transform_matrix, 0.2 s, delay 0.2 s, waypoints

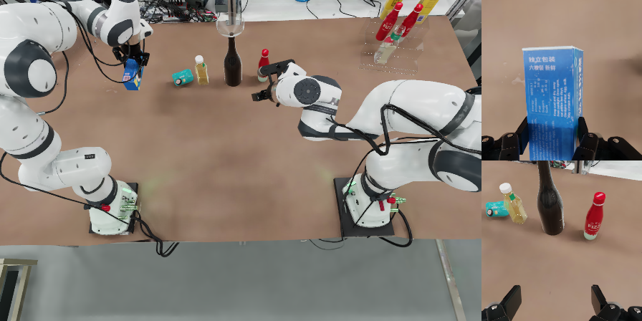R 330 -116 265, 56 20 -80, 32 -95 -1, 85. L 530 447 195, 1 27 -96, -7 -96 -27, 57. Camera -304 -4 1158, 37 -1 -93, -3 -100 -1
right matrix: 0.761 0.322 0.564 0.330 0.251 -0.947 0.202 -0.116 0.599 -0.012 -0.801 0.265; gripper: 0.085
left matrix: 0.997 -0.071 0.011 0.530 -0.071 -0.960 0.273 0.447 -0.009 -0.273 -0.962 0.195; gripper: 0.057

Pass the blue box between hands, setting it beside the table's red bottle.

right matrix: 0.745 0.340 0.574 0.299 0.270 -0.941 0.206 -0.114 0.610 0.001 -0.792 0.269
left matrix: 1.000 -0.027 0.015 0.479 -0.030 -0.957 0.287 0.389 0.006 -0.287 -0.958 0.207; gripper: 0.017
